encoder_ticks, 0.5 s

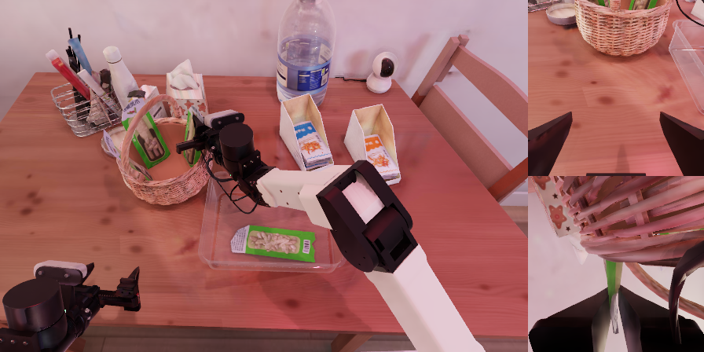R joints 41 142 102 40 6 16, 539 137 159, 82 57 -3, -54 79 27, 4. L joints -8 15 11 -27 1 -2, 216 271 91, 81 -14 -57, -13 -99 6, 88. Camera -20 0 696, 59 -2 -80, -3 -100 0
2512,3660,3210,2508,2111,2225,4,1956,2223,2169,1741,2064,2024,88

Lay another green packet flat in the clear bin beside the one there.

2512,3538,3256,2347,2124,2218,0,1956,2223,2169,1741,2064,2024,88
